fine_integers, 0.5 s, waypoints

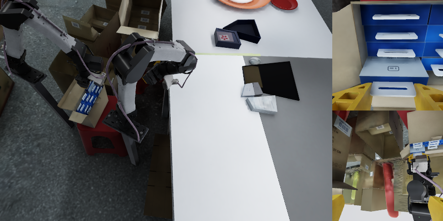R 253 -304 143, 5 74 -67, -100 7 0, 86. L 134 28 -41, -2 9 -100, -97 -23 0, 40. Camera -275 -604 865, 46 17 -87, 47 -88 7
25255,-30379,14316,-16597,17811,7392,8579,13357,2792,-4093,-24154,19193,1061,3973

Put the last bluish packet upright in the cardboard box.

25265,-30357,14339,-16590,17819,7405,8698,13070,2578,-6315,-24200,19078,950,3478
